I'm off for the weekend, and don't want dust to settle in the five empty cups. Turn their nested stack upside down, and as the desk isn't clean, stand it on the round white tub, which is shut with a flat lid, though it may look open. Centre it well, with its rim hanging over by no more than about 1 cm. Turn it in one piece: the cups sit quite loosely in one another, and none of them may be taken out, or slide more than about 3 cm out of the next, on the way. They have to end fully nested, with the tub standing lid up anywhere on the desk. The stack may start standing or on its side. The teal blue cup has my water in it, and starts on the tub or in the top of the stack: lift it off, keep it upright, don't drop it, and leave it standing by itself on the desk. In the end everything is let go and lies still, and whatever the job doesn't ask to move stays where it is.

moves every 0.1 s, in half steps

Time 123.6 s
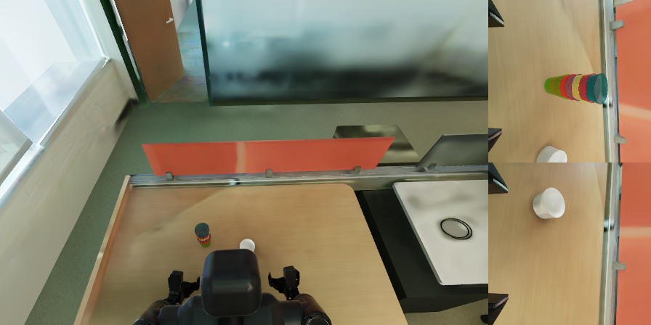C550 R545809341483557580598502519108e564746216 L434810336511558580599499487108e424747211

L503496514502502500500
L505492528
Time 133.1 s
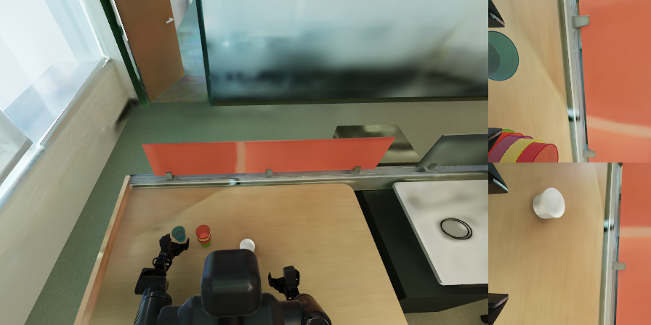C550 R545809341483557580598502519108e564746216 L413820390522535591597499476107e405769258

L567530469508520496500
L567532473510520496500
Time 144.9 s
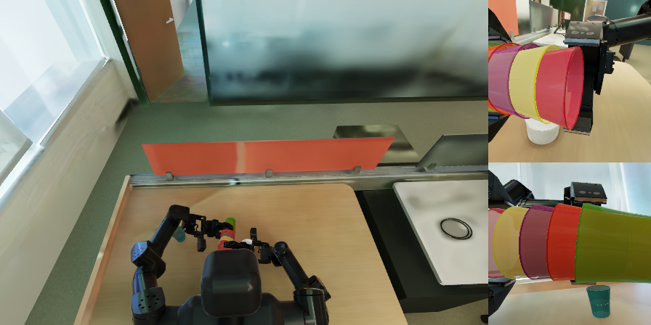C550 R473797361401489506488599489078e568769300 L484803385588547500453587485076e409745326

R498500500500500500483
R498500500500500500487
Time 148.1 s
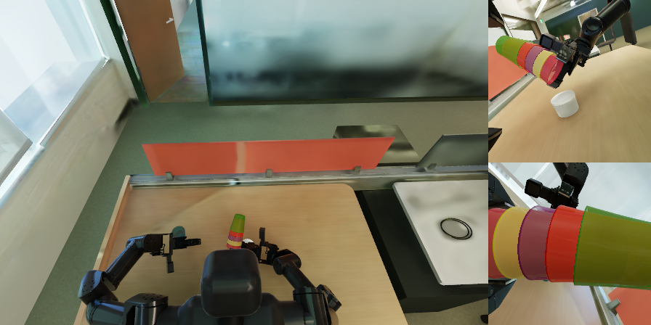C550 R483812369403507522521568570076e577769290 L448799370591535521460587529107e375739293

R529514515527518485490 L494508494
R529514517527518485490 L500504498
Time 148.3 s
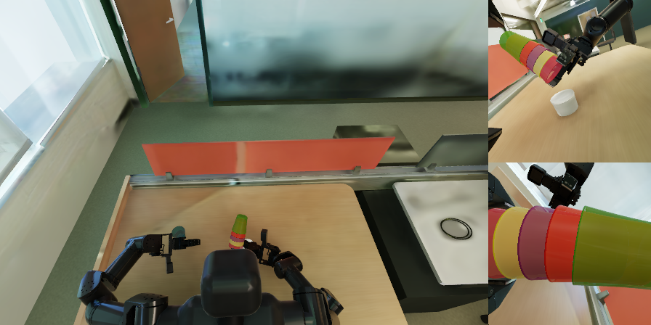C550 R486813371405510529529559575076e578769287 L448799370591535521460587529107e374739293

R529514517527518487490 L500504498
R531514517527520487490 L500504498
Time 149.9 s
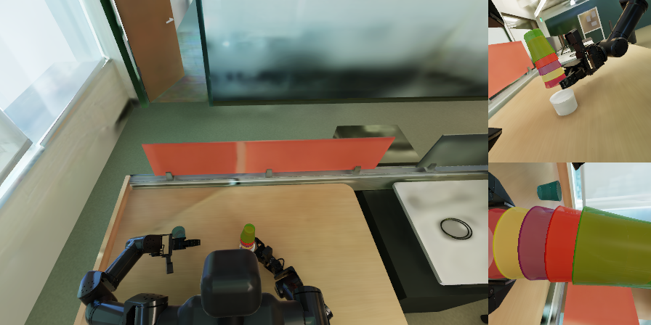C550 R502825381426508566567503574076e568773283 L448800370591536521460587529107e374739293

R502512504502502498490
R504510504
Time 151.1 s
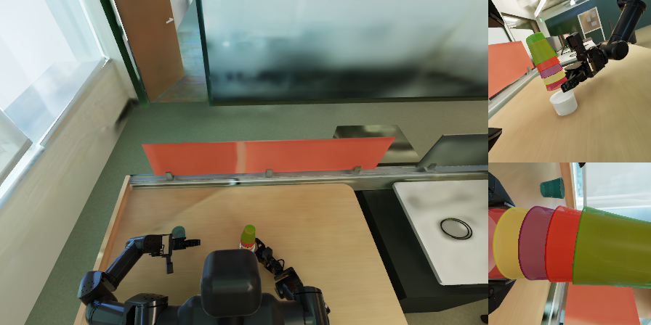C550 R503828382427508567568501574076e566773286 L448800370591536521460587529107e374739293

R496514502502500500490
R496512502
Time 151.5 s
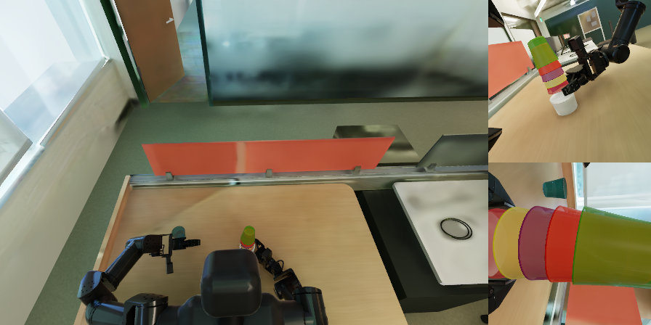C550 R502831382427508567568501574076e562774289 L448800370591536521460587529107e374739293

R498512504
R498510502e489496525
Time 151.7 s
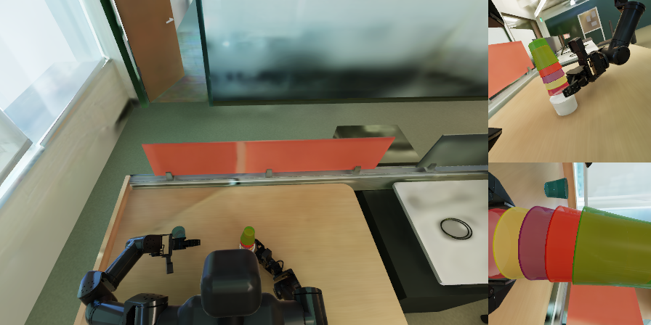C550 R502832382426508567568500574076e560774291 L448800370591536521460587529107e374739293

R498504502e499496516
R496502498
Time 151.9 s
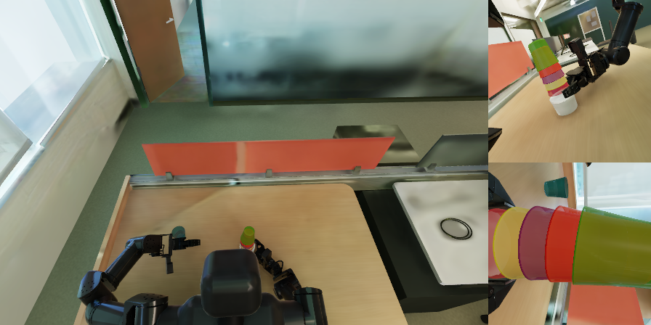C550 R502833382427507568568501573076e560773293 L448800370591536521460587529107e374739293

hold
hold
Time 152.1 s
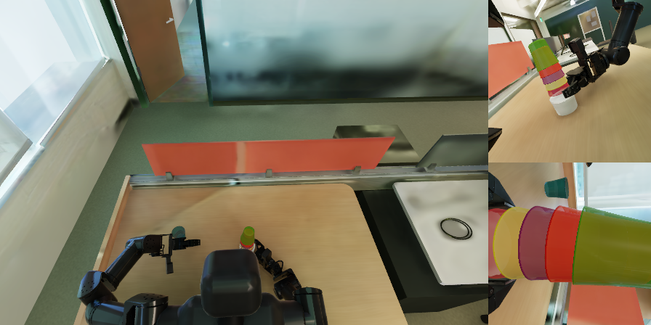C550 R502833382427507567568501574076e560773293 L448800370591536521460587529107e374739293

hold
hold
R500500502500498500532
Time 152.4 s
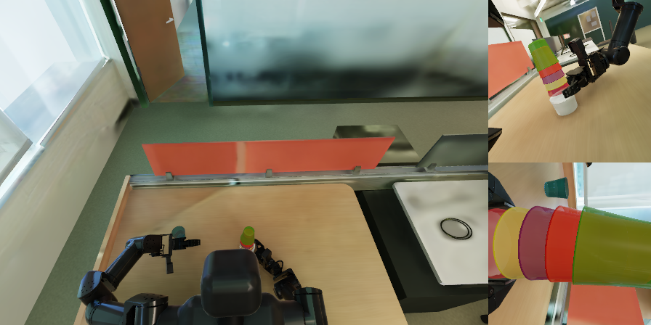C550 R502833382427507567568501574076e560773293 L448800370591536521460587529107e374739293

R500500502500498500532
R498500500500500500525
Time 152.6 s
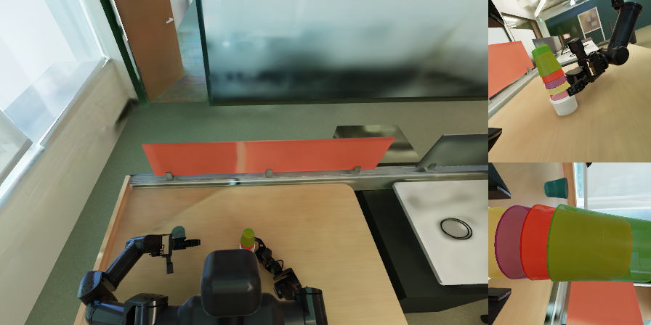C550 R502833383426507567567500574100e559773293 L448800370591536521460587529107e374739293

R498500498500500500508
R506496492
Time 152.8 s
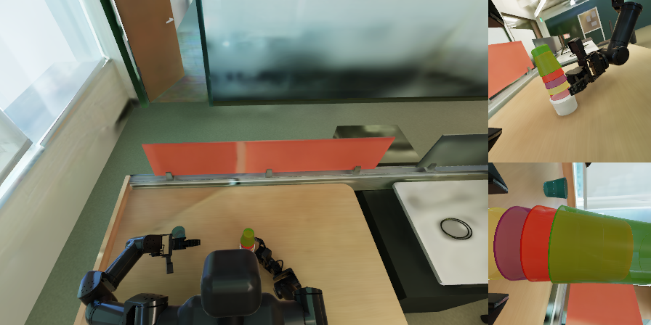C550 R502832383426507567567500574108e560773293 L448800370591536521460587529107e374739293

R513490487
R529474473
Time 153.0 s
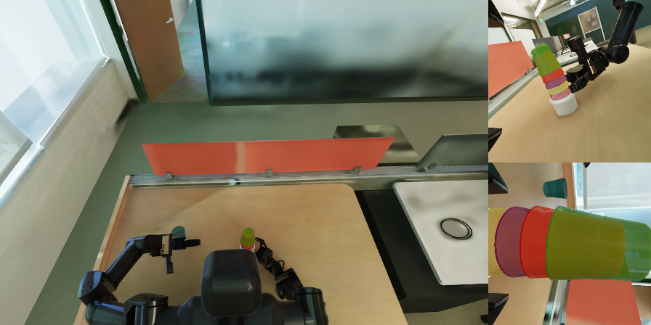C550 R504830381426507567568500574108e565773290 L448800370591536521460587529107e374739293

R538462460e596482447
R544458454e596474447
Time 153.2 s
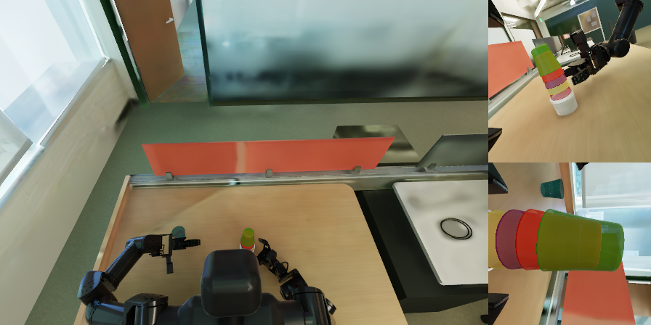C550 R508826378427507568568500573108e575771284 L448800370591536521460587529107e374739293

R538460450
R528470465
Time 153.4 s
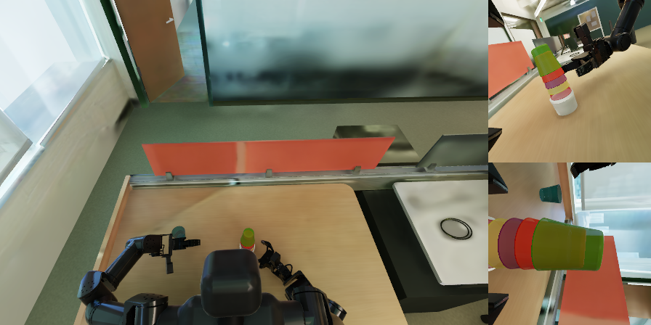C550 R511823374426507567567500574108e581769281 L448800370591536521460587529107e374739293

R523482479
R512490491
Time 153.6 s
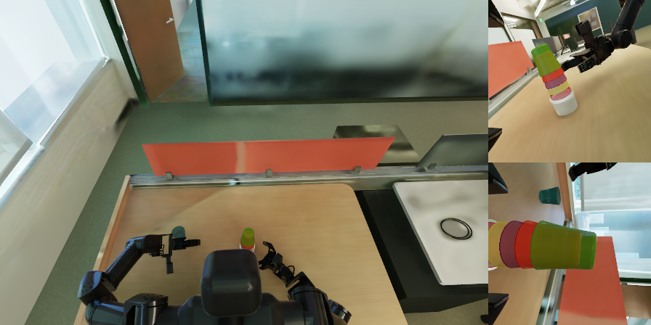C550 R513821372426507567567500574108e584767279 L448800370591536521460587529107e374739293

R506498498
hold
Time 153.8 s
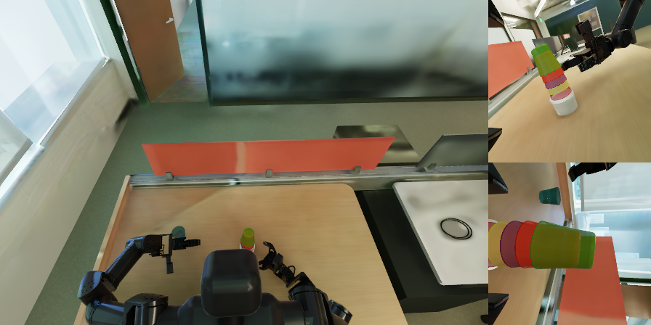C550 R514820371426507567567500574108e585767278 L448800370591536521460587529107e374739293

hold
hold
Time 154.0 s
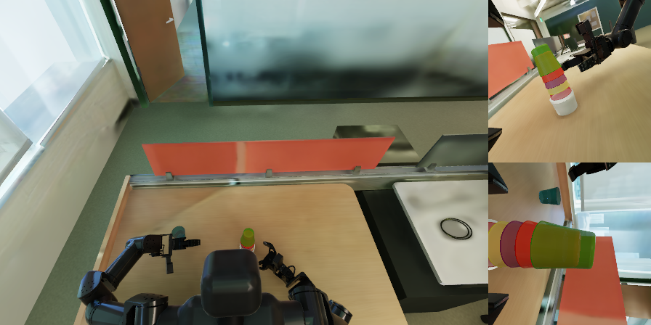C550 R514820371426507567567500574108e585767278 L448800370591536521460587529107e374739293

hold
hold
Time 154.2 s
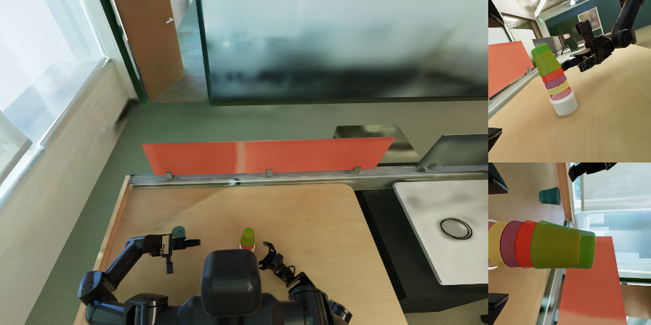C550 R514820371426507567567500574108e585767278 L448800370591536521460587529107e374739293

hold
hold
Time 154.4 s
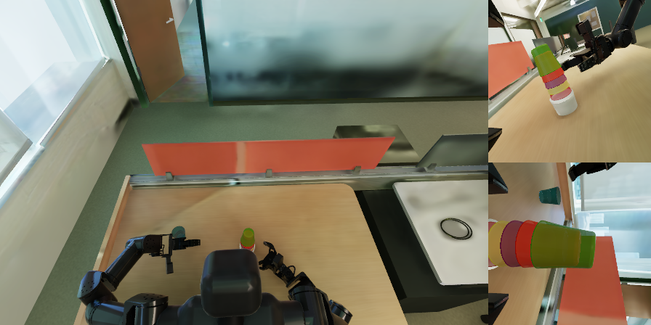C550 R514820371426507567567500574108e585767278 L448800370591536521460587529107e374739293

hold
hold
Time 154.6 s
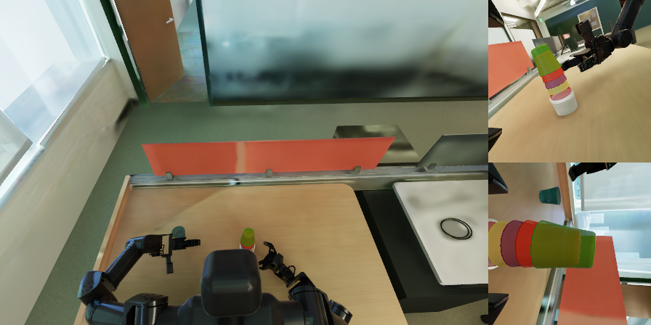C550 R514820371426507567567500574108e585767278 L448800370591536521460587529107e374739293

hold
hold
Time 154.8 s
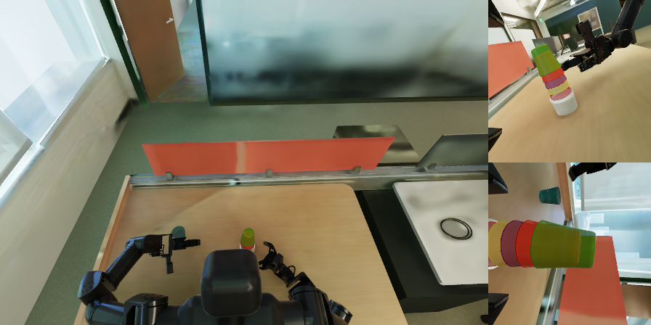C550 R514820372426507567567500574108e585767278 L448800370591536521460587529107e374739293

done
